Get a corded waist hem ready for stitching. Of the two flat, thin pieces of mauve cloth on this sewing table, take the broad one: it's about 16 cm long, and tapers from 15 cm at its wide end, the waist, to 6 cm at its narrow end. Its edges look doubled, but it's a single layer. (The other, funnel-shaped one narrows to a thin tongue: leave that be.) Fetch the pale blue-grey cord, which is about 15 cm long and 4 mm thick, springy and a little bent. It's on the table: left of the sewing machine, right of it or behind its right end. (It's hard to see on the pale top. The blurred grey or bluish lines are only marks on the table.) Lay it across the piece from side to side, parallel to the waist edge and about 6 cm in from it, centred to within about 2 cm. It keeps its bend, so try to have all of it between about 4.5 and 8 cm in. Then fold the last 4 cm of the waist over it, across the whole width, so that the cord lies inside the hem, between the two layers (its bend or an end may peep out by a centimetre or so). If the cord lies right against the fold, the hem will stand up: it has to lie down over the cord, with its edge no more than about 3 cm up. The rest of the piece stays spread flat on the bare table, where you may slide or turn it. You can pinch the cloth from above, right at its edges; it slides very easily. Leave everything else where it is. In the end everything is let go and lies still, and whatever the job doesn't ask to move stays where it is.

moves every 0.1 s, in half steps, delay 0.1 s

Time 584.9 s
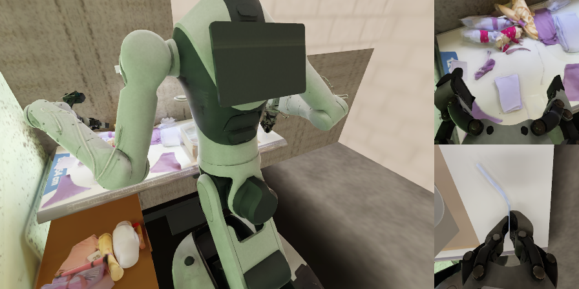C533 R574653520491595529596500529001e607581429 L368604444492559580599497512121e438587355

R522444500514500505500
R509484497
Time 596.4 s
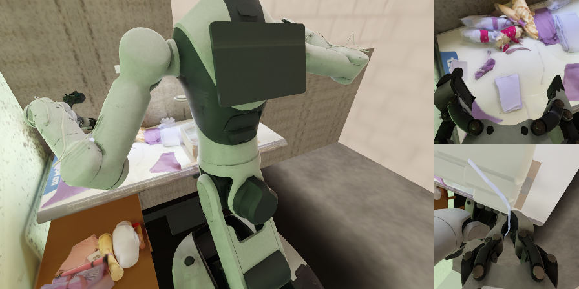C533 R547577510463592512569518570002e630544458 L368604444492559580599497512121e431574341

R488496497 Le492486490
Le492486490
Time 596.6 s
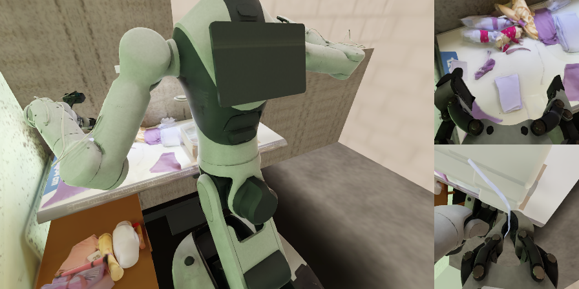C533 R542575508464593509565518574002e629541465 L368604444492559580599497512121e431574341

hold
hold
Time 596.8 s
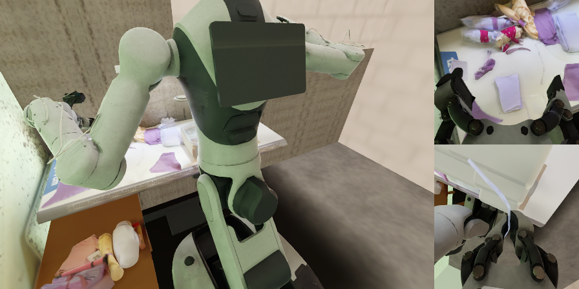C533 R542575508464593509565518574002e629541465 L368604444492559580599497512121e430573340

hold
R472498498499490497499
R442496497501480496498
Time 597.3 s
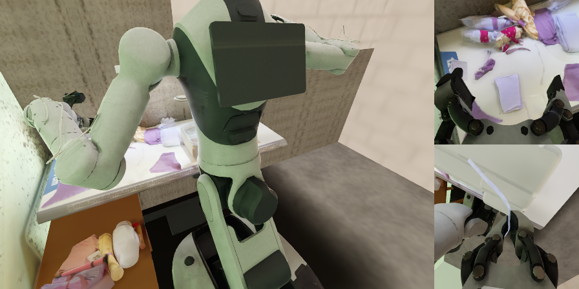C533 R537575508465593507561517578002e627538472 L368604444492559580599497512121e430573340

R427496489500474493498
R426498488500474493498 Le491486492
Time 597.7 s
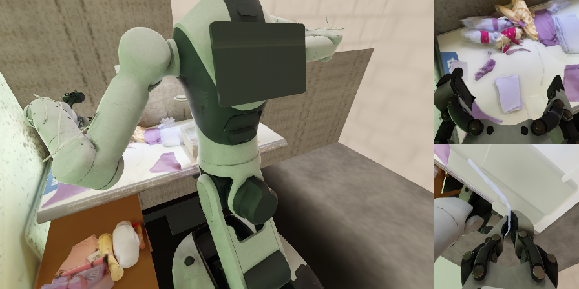C533 R520574506469595502546514588002e616528492 L369604444493559580599497510120e429571339

R432502468501484496498e437418549 L516516487492522504494
R438496474506488495499 L516518487492522504490
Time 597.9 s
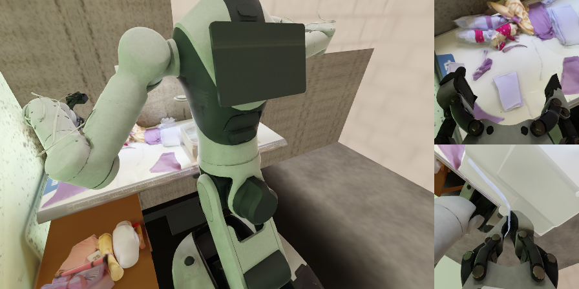C533 R515575502469595498542515590002e612524497 L370605444498561579600499504114e428569338

R439498466508488496499 L516516487491522506491e471460485
R440502459505490496498 L516516487491520506494e469452481
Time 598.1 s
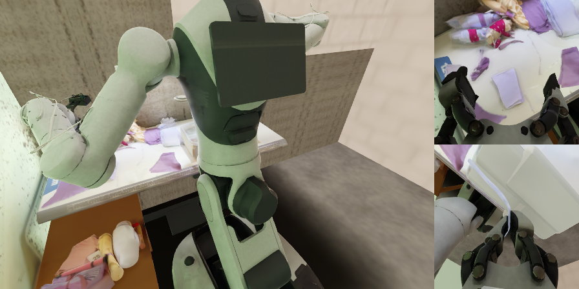C533 R508574500471596499539513591002e605516502 L372606442503563578600500496110e426568338

R465502474501492498499e455456516 L511514488493512503500
R465504474501492498498e454454510 L511514488493512503491
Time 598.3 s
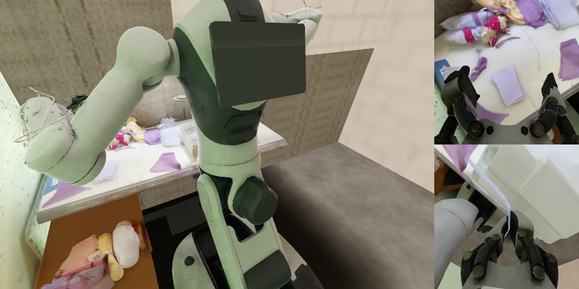C533 R502574496472596500536511592002e598511506 L374607441507565576599503488105e423563336

R454502468504496498499 L515514488492520504491
R443502459504492498499 L517514490492522504494e466452494
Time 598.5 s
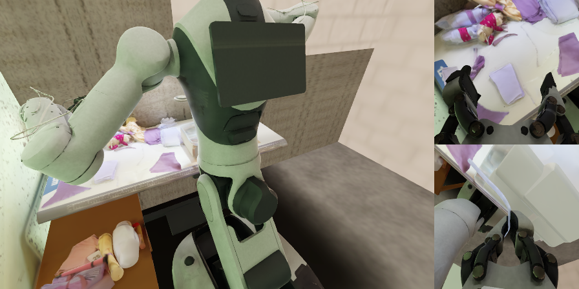C533 R498574492472596499534511593002e592506507 L376609440512567573598503481100e421561336

R465502474503494499498 L507508493496512502500e469446489
R463506472503494499498e444464503 L511514488493514503491
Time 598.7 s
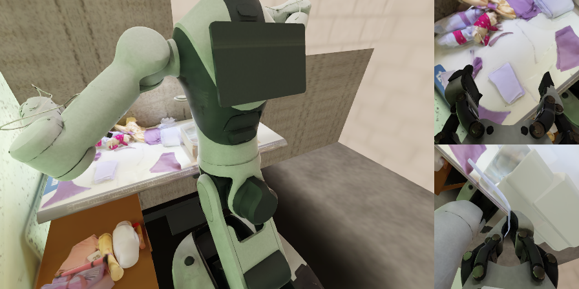C533 R493574489472596500532509594002e585502509 L378610439516569571597504475097e418557335

R450508463501494498498e424454501 L515518486492520504491
R445510460505492496498 L518516488491522506494e473464501
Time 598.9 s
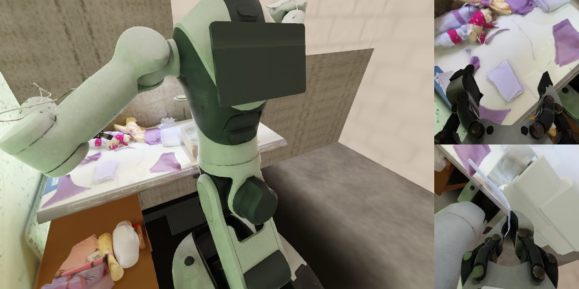C533 R489575485472596499531510595002e579499509 L379612438519571568595505469092e416554335

R465506476504494498498 L509508494495512504500e473454496
R466512472502494497498 L512512489495514504491
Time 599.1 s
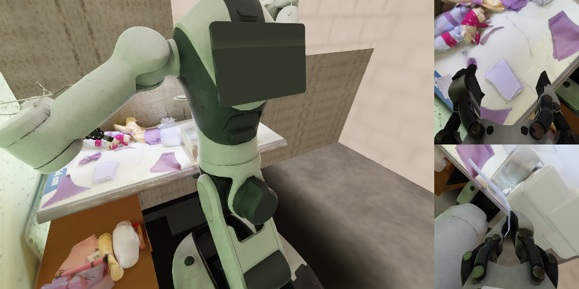C533 R484576482473596500529508595002e572496510 L381613437522572565592506462089e414552335

R453520466501494498498e422472490 L515514486494520505492
R443524456501492498498e408468483 L515514488492522504495e467452509
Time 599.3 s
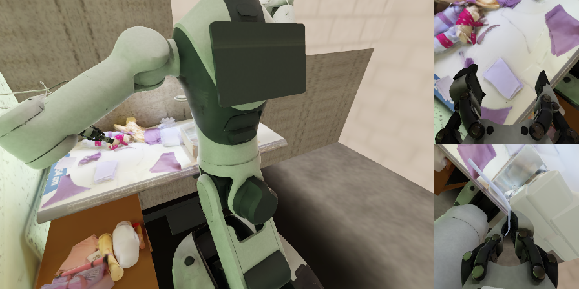C533 R480577479474597500528507596002e566495510 L382614436525574563590507457084e412548335

R447532464503494495498 L519516486489522505490
R450538463503494495498 L518516484491522506491
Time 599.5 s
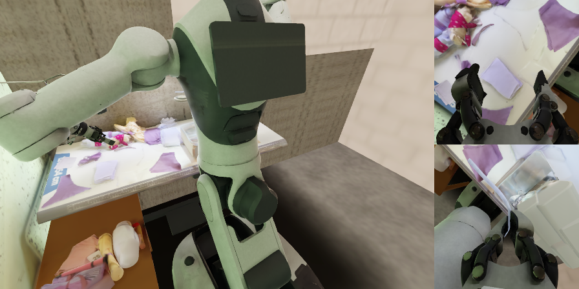C533 R476579476474597500526507596002e559492509 L384615435528575560587507451081e409545336

R452542460501492496498 L519514486492522504494e470454516
R455548462499492497499e418498478 L519514486492524504490e468456519
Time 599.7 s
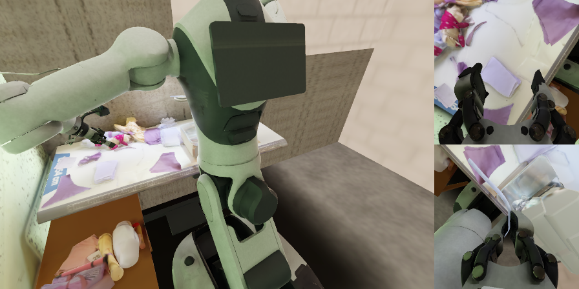C533 R471582473476597501524505597002e550492508 L385617433530578555583507444074e407542337

R458556466499494497498e421500473 L517516485491524506491
R462558474502496494499 L517516485491522506494
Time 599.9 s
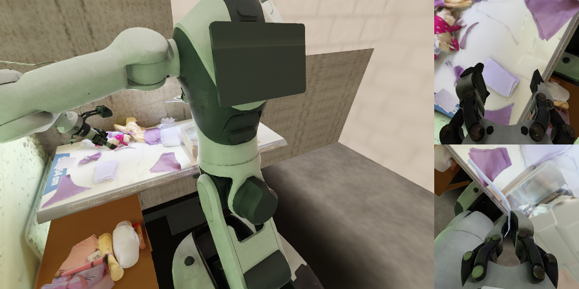C533 R466587468476597499522506597002e542493506 L388618432534580550577507437070e404537339

R465560474501496496498 L520514489492522504490
R469564474501496496498 L522514489492524504491e474470524
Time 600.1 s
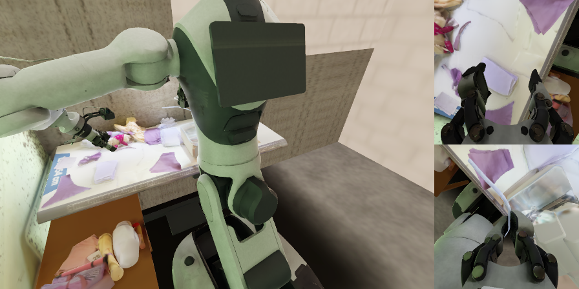C533 R462592466478598500520505598002e534494504 L389620430535582544572506431065e402535340

R471566475499496494498 L521514490492524504494
R482540483e461512483 L513508495495514504500
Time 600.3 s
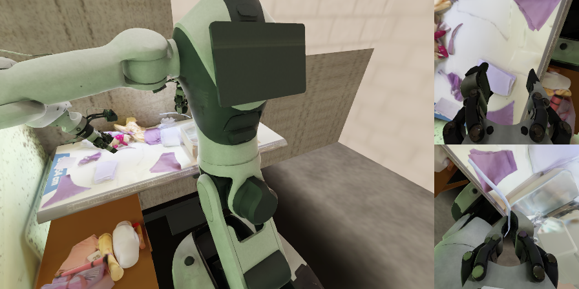C533 R458600463480598499519505598002e526498503 L392622429538585538565505424057e399532343

R484542484498498499499e462512481 L513508495496514502491
R474554485501496498498 L517512490493520503492
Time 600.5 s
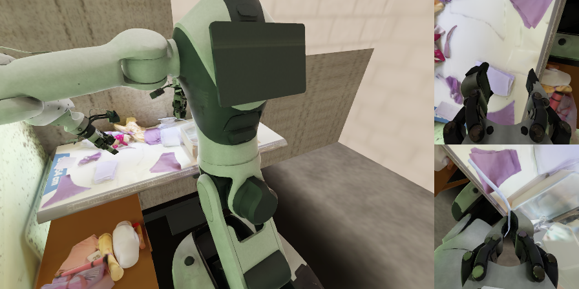C533 R456603461481598498518506598002e523500502 L392622428538586535562504421056e398531344

R473566479499496494499 L521514487492524504495
R483540486 L514508493495514504500
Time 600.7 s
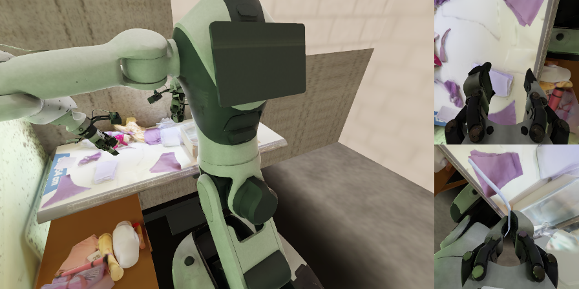C533 R453610460481598498517505598002e518503499 L394624427540587529554503416049e396530346

R486542485499498497498 L515506496496514502491
R480556484498496499498 L518510491493520503491
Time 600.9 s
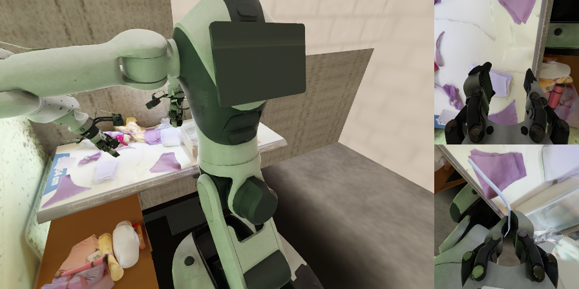C533 R452613458483598498517505598002e515505498 L395625426540588526551502414049e396529347

R480570477498496496499 L522512489492524504494
R487544487e479544495 L516508494496516502500
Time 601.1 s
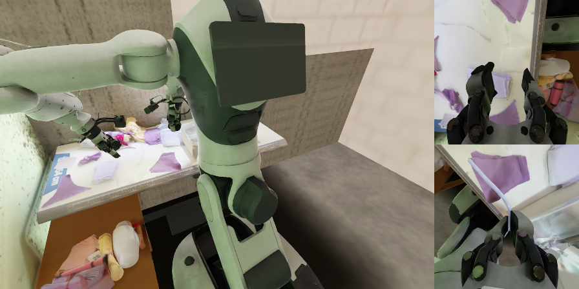C533 R449620457483599497515506599002e511510496 L397626425540590520543501410041e394528349

R488544485498498499498e483546496 L507502500
R485558483497498498498
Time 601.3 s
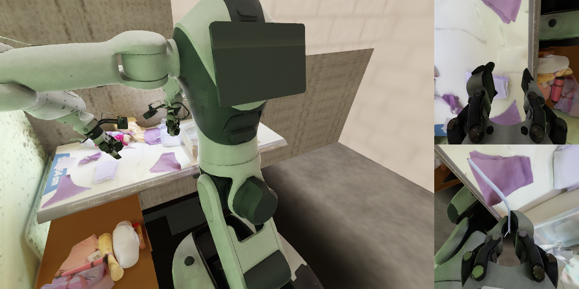C533 R448624455484599497515505599002e508515495 L399627424540590517539500408041e393527351

R486566481496496495498
R493544486
